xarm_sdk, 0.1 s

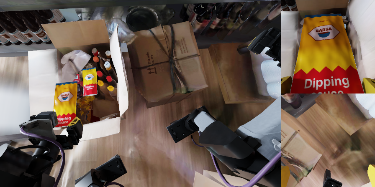R 89 -460 640, 21 -41 -89, -90 -43 -1, 93. L 242 193 547, 71 -35 -61, -45 -89 -1, 80. Camera 97 -30 1026, 20 -10 -97, -49 -87 -1
right.set_servo_cartesian([88.9, -459.9, 639.8, -179.4, -27.5, -65.0])
right.set_gripper_position(850)
left.set_servo_cartesian([241.9, 192.9, 546.6, -178.6, -52.4, -27.8])
left.set_gripper_position(730)

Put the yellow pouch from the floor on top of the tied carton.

right.set_servo_cartesian([89.0, -460.0, 639.8, -179.4, -27.5, -65.0])
left.set_servo_cartesian([252.8, 131.3, 551.1, -178.3, -53.9, -25.7])
left.set_gripper_position(630)
